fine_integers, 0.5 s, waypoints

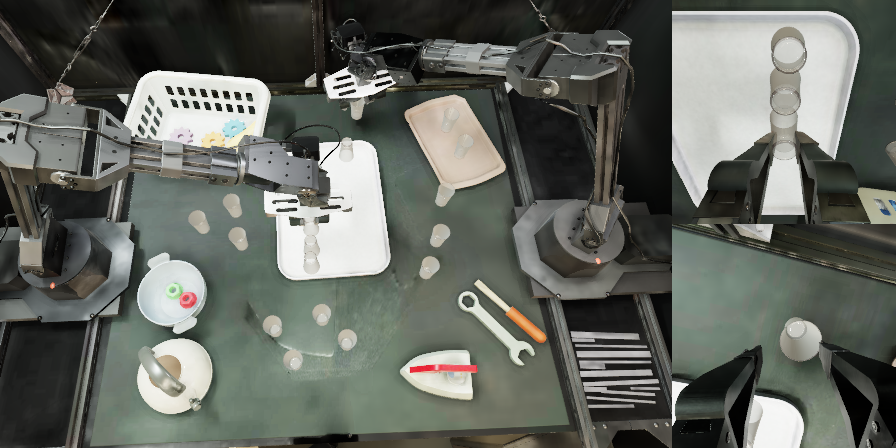R 343 -79 61, 30 9 -95, 27 -96 0, 51. L 68 28 54, 17 0 -99, -3 100 -1, 25. Camera -295 -3 842, 41 -2 -91, -5 -100 0
34310,-7931,6064,-30287,-4105,-4861,5073,6821,2807,5437,-493,29740,-43,2519

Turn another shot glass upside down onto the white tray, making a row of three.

34961,-8271,4373,-30458,-3897,-4779,5200,6563,3129,5049,-483,29777,78,1944
